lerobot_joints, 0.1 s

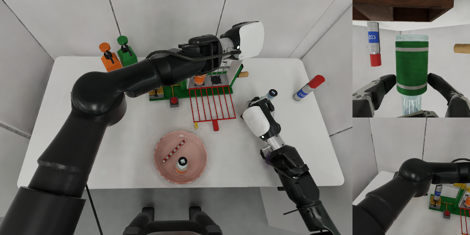R joints -3 -37 13 -7 -133 0 -8, 470 -345 116, 79 -59 -15, 60 80 0, 41, tips 4 117 185, 6 181 179, 0 118 110, -25 125 117, -49 124 113. L joints -92 3 -81 41 51 -7 -10, 590 -197 265, 71 7 -70, 10 -99 0, 36, tips 5 122 190, 5 176 186, 10 119 114, 34 124 118, 58 125 113. Camera 151 2 717, 40 -3 -92, -2 -100 3
{"right_j1.pos": -3.1, "right_j2.pos": -37.5, "right_j3.pos": 13.3, "right_j4.pos": -6.9, "right_j5.pos": -133.3, "right_j6.pos": 0.0, "right_j7.pos": -7.7, "right_grip.pos": 41, "right_thumb_x.pos": 4.4, "right_thumb_y.pos": 117.4, "right_thumb_z.pos": 184.9, "right_index_x.pos": 6.2, "right_index_y.pos": 181.2, "right_index_z.pos": 178.9, "right_middle_x.pos": 0.3, "right_middle_y.pos": 117.5, "right_middle_z.pos": 110.1, "right_ring_x.pos": -24.8, "right_ring_y.pos": 124.8, "right_ring_z.pos": 116.8, "right_little_x.pos": -48.8, "right_little_y.pos": 123.8, "right_little_z.pos": 113.4, "left_j1.pos": -92.5, "left_j2.pos": 2.7, "left_j3.pos": -80.5, "left_j4.pos": 41.2, "left_j5.pos": 50.6, "left_j6.pos": -7.0, "left_j7.pos": -10.1, "left_grip.pos": 37, "left_thumb_x.pos": 4.6, "left_thumb_y.pos": 122.1, "left_thumb_z.pos": 189.8, "left_index_x.pos": 4.5, "left_index_y.pos": 175.8, "left_index_z.pos": 185.5, "left_middle_x.pos": 9.7, "left_middle_y.pos": 119.3, "left_middle_z.pos": 113.7, "left_ring_x.pos": 34.5, "left_ring_y.pos": 124.1, "left_ring_z.pos": 117.9, "left_little_x.pos": 58.3, "left_little_y.pos": 125.3, "left_little_z.pos": 112.7}

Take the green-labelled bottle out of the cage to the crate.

{"right_j1.pos": -2.9, "right_j2.pos": -36.6, "right_j3.pos": 13.8, "right_j4.pos": -5.0, "right_j5.pos": -134.4, "right_j6.pos": 1.7, "right_j7.pos": -8.8, "right_grip.pos": 0, "right_thumb_x.pos": 4.4, "right_thumb_y.pos": 117.2, "right_thumb_z.pos": 185.0, "right_index_x.pos": 6.1, "right_index_y.pos": 181.9, "right_index_z.pos": 179.0, "right_middle_x.pos": 0.3, "right_middle_y.pos": 117.5, "right_middle_z.pos": 110.1, "right_ring_x.pos": -24.8, "right_ring_y.pos": 124.8, "right_ring_z.pos": 116.8, "right_little_x.pos": -48.8, "right_little_y.pos": 123.8, "right_little_z.pos": 113.4, "left_j1.pos": -92.5, "left_j2.pos": 2.7, "left_j3.pos": -80.5, "left_j4.pos": 41.2, "left_j5.pos": 50.6, "left_j6.pos": -7.0, "left_j7.pos": -10.1, "left_grip.pos": 44, "left_thumb_x.pos": 4.5, "left_thumb_y.pos": 122.9, "left_thumb_z.pos": 189.6, "left_index_x.pos": 4.5, "left_index_y.pos": 175.3, "left_index_z.pos": 185.4, "left_middle_x.pos": 9.7, "left_middle_y.pos": 119.3, "left_middle_z.pos": 113.6, "left_ring_x.pos": 34.5, "left_ring_y.pos": 124.1, "left_ring_z.pos": 117.9, "left_little_x.pos": 58.3, "left_little_y.pos": 125.3, "left_little_z.pos": 112.7}
